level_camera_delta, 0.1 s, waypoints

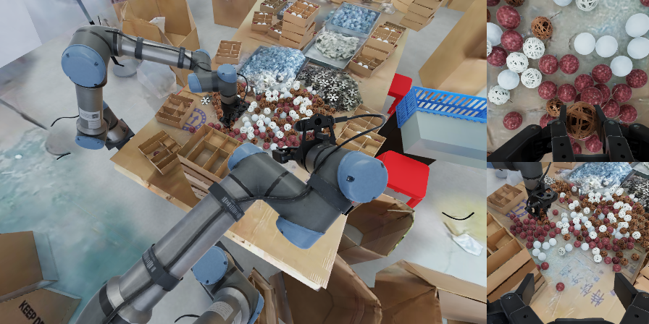R 143 521 361, -14 71 69, 98 0 20, 87. L -67 847 731, 0 100 0, -58 -1 -81, 32. Camera 987, 0 86 51, 100 0 0

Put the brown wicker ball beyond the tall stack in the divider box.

R500500500500500500501 L430495524500497500468
